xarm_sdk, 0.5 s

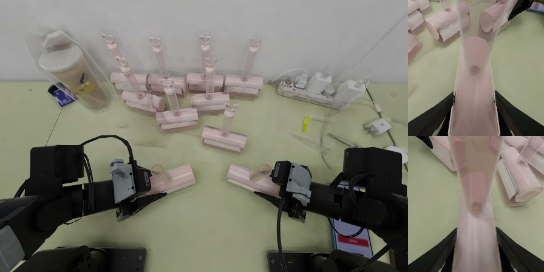R 170 -133 46, 32 75 -58, 93 -35 7, 46. L 166 112 47, 28 -79 -55, -94 -35 2, 46. Camera 103 1 451, 43 1 -90, 2 -100 -1
right.set_servo_cartesian([170.4, -132.7, 46.2, 173.2, -54.3, 74.9])
right.set_gripper_position(397)
left.set_servo_cartesian([165.5, 112.1, 47.5, 178.2, -56.8, -68.1])
left.set_gripper_position(399)

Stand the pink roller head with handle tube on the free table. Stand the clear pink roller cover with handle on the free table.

right.set_servo_cartesian([154.9, -123.8, 43.8, 180.7, -56.4, 69.4])
right.set_gripper_position(369)
left.set_servo_cartesian([154.6, 108.7, 41.8, 174.7, -56.6, -66.3])
left.set_gripper_position(374)
